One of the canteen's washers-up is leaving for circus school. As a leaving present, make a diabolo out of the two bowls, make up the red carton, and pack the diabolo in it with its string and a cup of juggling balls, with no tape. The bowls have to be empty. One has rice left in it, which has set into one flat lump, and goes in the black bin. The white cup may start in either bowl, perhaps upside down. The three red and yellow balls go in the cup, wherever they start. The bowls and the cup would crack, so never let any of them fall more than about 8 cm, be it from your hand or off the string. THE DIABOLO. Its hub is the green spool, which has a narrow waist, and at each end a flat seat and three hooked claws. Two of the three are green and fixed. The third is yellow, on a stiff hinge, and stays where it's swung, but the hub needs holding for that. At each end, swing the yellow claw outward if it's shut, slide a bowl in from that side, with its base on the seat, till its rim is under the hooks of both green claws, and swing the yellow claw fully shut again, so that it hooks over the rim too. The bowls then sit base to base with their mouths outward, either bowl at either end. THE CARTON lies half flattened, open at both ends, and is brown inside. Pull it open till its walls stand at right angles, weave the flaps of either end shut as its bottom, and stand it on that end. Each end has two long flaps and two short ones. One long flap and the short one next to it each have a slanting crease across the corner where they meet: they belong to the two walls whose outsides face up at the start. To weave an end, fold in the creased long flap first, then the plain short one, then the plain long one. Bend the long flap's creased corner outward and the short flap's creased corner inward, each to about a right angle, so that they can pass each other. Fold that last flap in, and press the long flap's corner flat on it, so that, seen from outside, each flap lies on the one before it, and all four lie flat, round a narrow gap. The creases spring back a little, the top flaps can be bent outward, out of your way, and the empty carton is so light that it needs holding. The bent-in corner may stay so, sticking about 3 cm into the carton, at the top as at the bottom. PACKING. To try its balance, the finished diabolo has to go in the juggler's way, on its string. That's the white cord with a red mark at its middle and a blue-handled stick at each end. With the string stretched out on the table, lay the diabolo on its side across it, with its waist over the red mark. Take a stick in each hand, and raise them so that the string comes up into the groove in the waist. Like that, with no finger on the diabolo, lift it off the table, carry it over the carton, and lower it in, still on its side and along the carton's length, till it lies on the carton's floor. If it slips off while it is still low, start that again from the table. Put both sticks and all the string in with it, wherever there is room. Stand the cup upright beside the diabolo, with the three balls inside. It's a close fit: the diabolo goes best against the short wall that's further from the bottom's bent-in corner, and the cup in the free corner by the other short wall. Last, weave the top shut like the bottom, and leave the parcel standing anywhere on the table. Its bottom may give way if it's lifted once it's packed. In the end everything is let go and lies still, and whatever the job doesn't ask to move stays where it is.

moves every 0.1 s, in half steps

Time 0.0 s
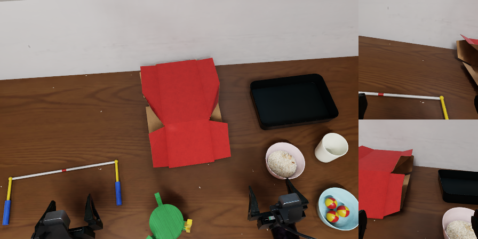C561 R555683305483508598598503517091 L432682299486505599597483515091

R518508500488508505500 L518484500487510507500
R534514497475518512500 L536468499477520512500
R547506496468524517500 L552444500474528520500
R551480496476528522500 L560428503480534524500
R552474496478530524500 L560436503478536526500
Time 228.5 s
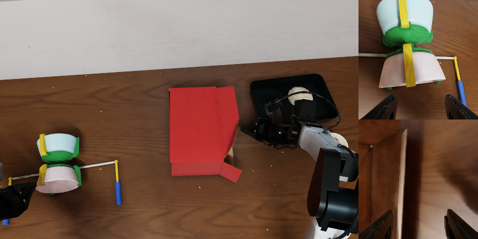C561 R551716356428559537563577499045 L402687305522565573590458510041

R493492491493504507500 L444526471495496530500
R493492491495504508500 L448538471494496528500
R495492492495504508500 L442552471494494526500
R493492491495504508500 L435564466492492527500
R493492489493504507500 L454550472490494519500
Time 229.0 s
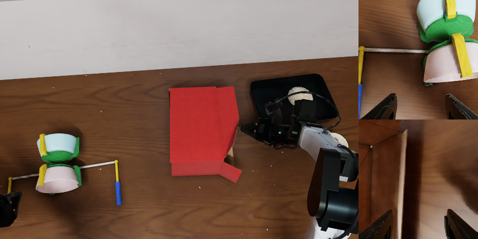C561 R551716356428559537563577499045 L390694302508567574595473514041

R495492490493504507500 L458550472488496519500
R493492489493504507500 L450556474490494521500
R493492491493504507500 L444566469488492521500
R493492489493504507500 L460556470489494515500
R495492490493504507500 L466546473489494513500
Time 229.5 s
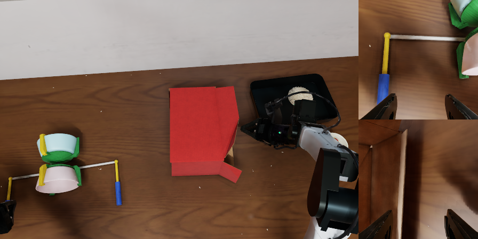C561 R551716356428559537563577499045 L381704298498571571597485518041

R493492489493504507500 L466540477491496513500
R493492491495504508500 L468538477491496513500
R493492489495504508500 L474536478491496511500
R493492489493504507500 L478528478493496509500
R493492489493504507500 L480524480493496507500
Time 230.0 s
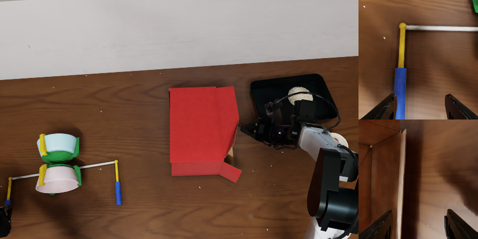C561 R551716356428559537563577499045 L375711296492572569598492520041

R495490492495504508500 L481522482493496507500
R495490492495504508500 L483520485493496507500
R495490492495504508500 L485520483494496505500
R493490491493504507500 L483520483494496505500
R495490492495504508500 L487516485494496505500
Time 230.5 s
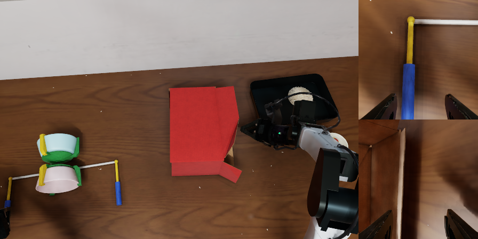C561 R551716356428559537563578498045 L373714295489573568598495521041

R495488494496502506500 L491512485496498504500
R495490494497502506500 L493508487
R495488494497502506500 L493506487
R494488496497502506500 L495506490
R494488496497502506500 L495504490
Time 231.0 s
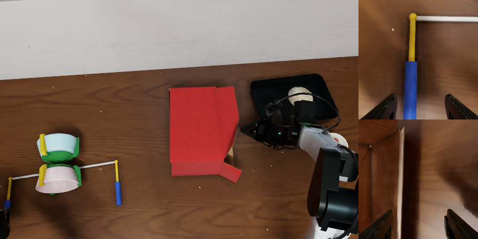C561 R551717356428559537563578497045 L373714295489573567598496521041

R494488496 L495504492
R494488496 L495504492
R494488496 L495504492
R494488496 L495504492
R494486497 L495504490
R496486500 L497504492
